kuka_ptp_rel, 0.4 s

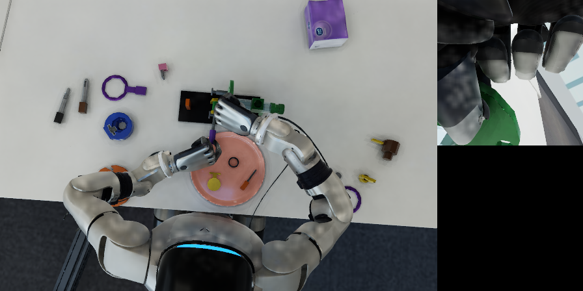R joints -37 -43 40 -8 -96 -30 -12, 327 -11 130, 74 8 -67, 5 -100 -7, 9, tips -9 -87 121, -11 -108 121, -1 -82 78, 13 -84 73, 29 -88 66. L joints -27 50 -93 0 90 45 30, 245 26 32, 61 -36 -71, -4 -90 43, 15, tips 22 78 131, 19 104 130, 20 80 83, 32 82 74, 44 86 63. Camera 132 -11 899, 12 2 -99, 13 -99 0

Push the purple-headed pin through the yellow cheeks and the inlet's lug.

R: GRIP(0.0)
L: PTP_REL {A1 -0.28, A2 -0.79, A3 0.14, A4 1.62, A5 -1.07, A6 -0.29, A7 1.21}
L: GRIP(0.0)
